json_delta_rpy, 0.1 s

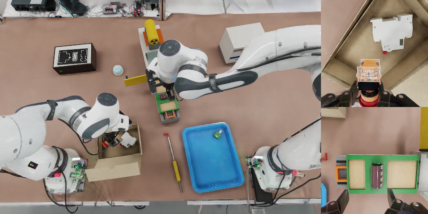R 322 -14 191, 2 -2 -100, 97 25 1, 66. L 87 289 106, -26 21 -94, -67 -74 2, 34. Camera -86 18 1053, 35 1 -94, -1 -100 -1

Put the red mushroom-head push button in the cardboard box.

{"right": {"position": {"x": 0.1, "y": -0.5, "z": -1.3}, "grip": 0.78}, "left": {"grip": 0.00}}
